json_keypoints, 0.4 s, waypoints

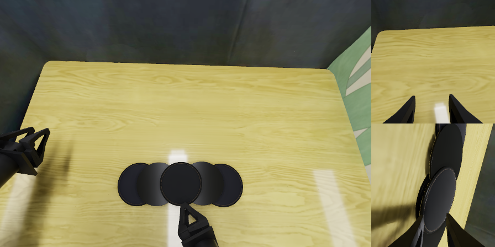R 263 -107 38, 76 36 -54, 48 23 84, 25. L 430 243 129, 88 -13 -47, -14 -99 0, 38. Camera 274 -106 547, 40 0 -92, 0 -100 0
{"right": {"points": [171.9, -150.6, 102.5, 252.2, -112.3, 18.9, 274.2, -101.7, 57.0]}, "left": {"points": [325.4, 257.9, 185.1, 426.3, 214.2, 129.1, 434.6, 271.3, 129.1]}}

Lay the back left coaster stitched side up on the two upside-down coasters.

{"right": {"points": [167.2, -152.1, 111.9, 247.1, -114.1, 27.5, 269.6, -103.4, 66.3]}, "left": {"points": [325.4, 258.1, 185.2, 426.4, 214.2, 129.2, 434.7, 271.6, 129.3]}}
